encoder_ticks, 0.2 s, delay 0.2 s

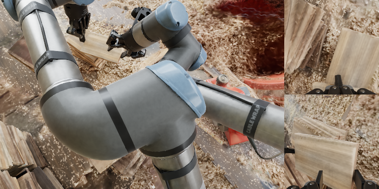R joints -41 -133 -72 -30 102 70, 638 339 130, 22 55 -81, -24 -77 -59, 53. L joints -67 -132 -56 -91 100 -43, 707 466 127, -22 9 -97, 88 -42 -24, 0. Camera 194 281 811, 37 -3 -93, -9 -100 0
1584,530,1231,1705,3203,2847,53,1283,541,1410,1009,3184,1553,0

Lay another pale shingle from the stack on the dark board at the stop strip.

1568,563,1184,1703,3223,2805,52,1266,576,1349,1016,3169,1491,0
